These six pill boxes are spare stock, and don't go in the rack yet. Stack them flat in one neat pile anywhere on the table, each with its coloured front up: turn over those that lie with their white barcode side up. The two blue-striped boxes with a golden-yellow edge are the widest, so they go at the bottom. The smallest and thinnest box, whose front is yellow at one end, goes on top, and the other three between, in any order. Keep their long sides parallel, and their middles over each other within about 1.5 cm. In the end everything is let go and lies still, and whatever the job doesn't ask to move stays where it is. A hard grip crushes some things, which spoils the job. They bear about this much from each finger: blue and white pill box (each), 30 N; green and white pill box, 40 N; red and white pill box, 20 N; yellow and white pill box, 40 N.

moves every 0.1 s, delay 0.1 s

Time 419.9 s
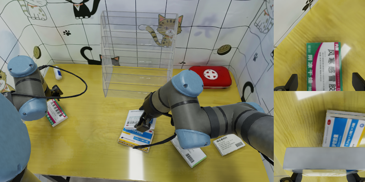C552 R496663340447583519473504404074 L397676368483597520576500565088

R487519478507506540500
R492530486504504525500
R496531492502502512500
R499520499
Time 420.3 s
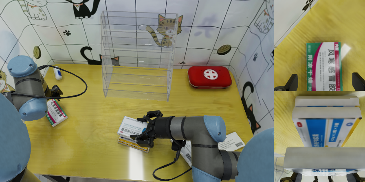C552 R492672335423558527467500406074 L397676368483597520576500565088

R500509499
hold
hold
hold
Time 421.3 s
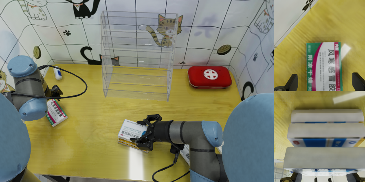C552 R492675335423558527467500406074 L397676368483597520576500565088

R500503500500500500514
R500500500500500500513
hold
R500490500
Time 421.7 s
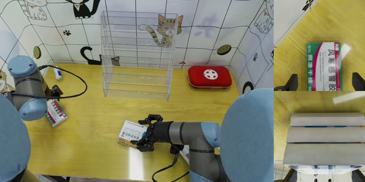C552 R492676335423558527467500406087 L397676368483597520576500565088

R500479500
R513475497493503491500
R526480494486506482500
R540491491479510472500
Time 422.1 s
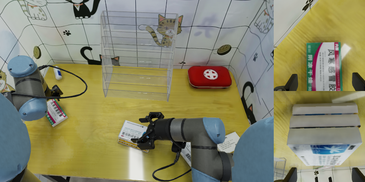C552 R497669333430567525463495407087 L397676368483597520576500565088

R544499490476511470500
R547504489475512468500
R547503489474511468500
R546503489475511468500
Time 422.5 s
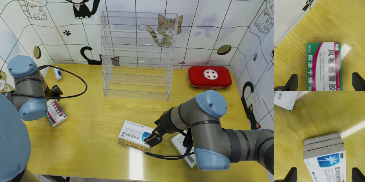C552 R515670329468595504445485418087 L397676368483597520576500565088

R546503489474511468500
R546504488475511468500
R546504488474511468500
R546503488475511468500
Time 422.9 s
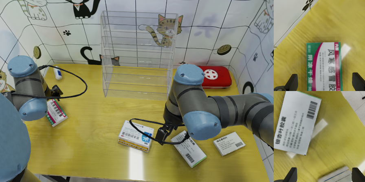C552 R530671325502597478430485430087 L397676368483597520576500565088

R546503489475512468500
R544502489476511469500
R542502490476510471500
R529509493483507480500
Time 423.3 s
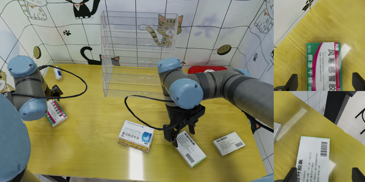C552 R546672321531579447417496444087 L397676368483597520576500565088

R518516496490504488500
R506514498497502496500
R503506499
hold
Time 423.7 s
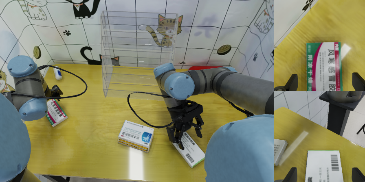C552 R550676320537571439415500448087 L397676368483597520576500565088

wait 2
R499508501
R499516501
R498523501
R498523499
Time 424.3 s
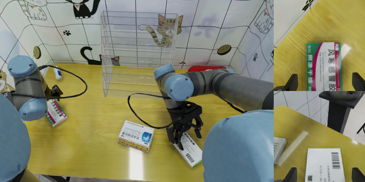C552 R550680320537570439415500448087 L397676368483597520576500565088

R499521500
R500519499
R500515500
R500513500
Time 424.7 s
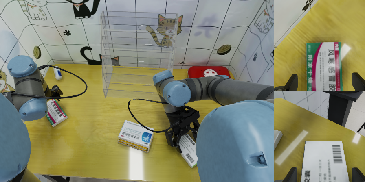C552 R550687320537570439415500448087 L397676368483597520576500565088

R500507500500500500488
R500503500500500500488
R500500500500500500489
hold
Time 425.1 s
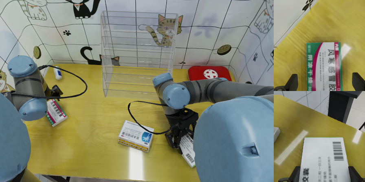C552 R550689320537570439415500448077 L397676368483597520576500565088

R500491500
R500482500
R500475500
R500475501
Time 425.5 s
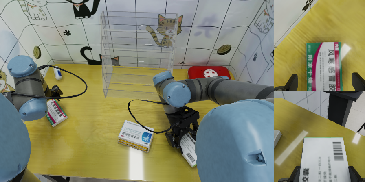C552 R550684320537570439415500448077 L397676368483597520576500565088

R500484501
R499493501
hold
hold
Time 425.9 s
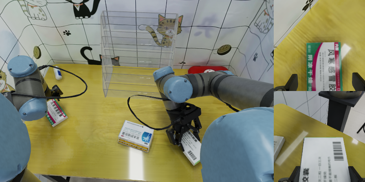C552 R550680320537570439415500448077 L397676368483597520576500565088

R499488501502498502500
R498477501504497505500
R493476503514492517500
R488486503521488527500
R484492505528484535500
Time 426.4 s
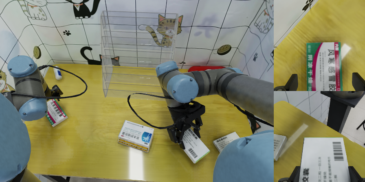C552 R547673321524587457422491438077 L397676368483597520576500565088

R484493505528483536500
R484493505529483537500
R484493505529483537500
R483493505529483537500
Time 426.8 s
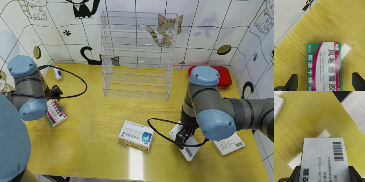C552 R541671323491599489440485421077 L397676368483597520576500565088

R483492505529483537500
R483492505528483536500
R484492505528484535500
R489505503520488525500
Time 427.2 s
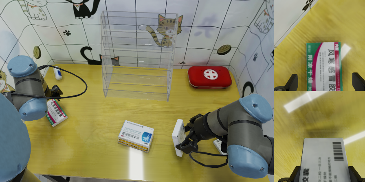C552 R535669324447583515464494407077 L397676368483597520576500565088

R494517502513493516500
R497522500504497505500
R499517500
R500508500500500500511
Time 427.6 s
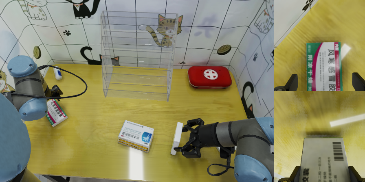C552 R534675325435574520470500404077 L397676368483597520576500565088

R500504499500500500511
R500500500500500500510
hold
R507492498
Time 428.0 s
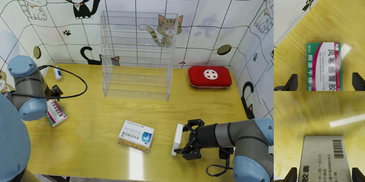C552 R534675325435574520470500404087 L397676368483597520576500565088

R514484495
R519466494497500490500
R519456495494500480500
R510452498491500468500
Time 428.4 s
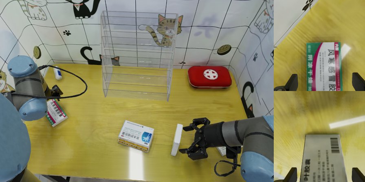C552 R539665323443581517470500404087 L397676368483597520576500565088

R503459499489500463500
R489470502488500459500
R485477505487500458500
R477491507487500459500
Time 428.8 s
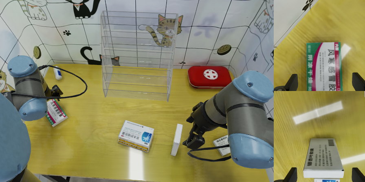C552 R538653323488599504470500404087 L397676368483597520576500565088

R475498508487500459500
R477515506487500459500
R481524506487500458500
R490538503488500461500
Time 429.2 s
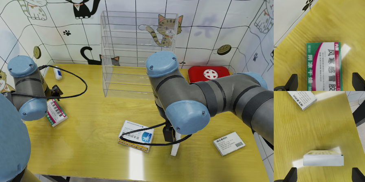C552 R530656326539591487470499405087 L397676368483597520576500565088

R495544502490500464500
R501541499492500474500
R502532500495500482500
R502515499497500492500
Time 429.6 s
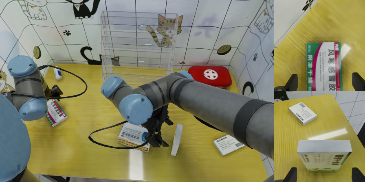C552 R529670326568570478470500405087 L397676368483597520576500565088

R500507500499499497500
hold
hold
hold
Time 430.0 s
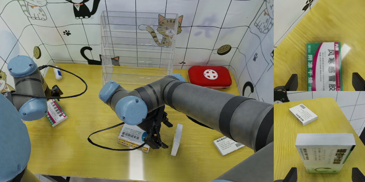C552 R529672326570568478471500404087 L397676368483597520576500565088

hold
R506505498
R512510496
R517514495
R516514496
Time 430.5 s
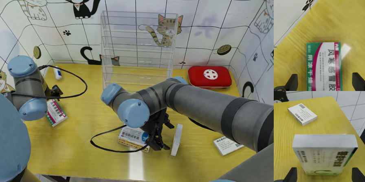C552 R532675325570568478471500404087 L397676368483597520576500565088

R510509498500500499484
R504504499500500499484
R500500500500500499485
hold
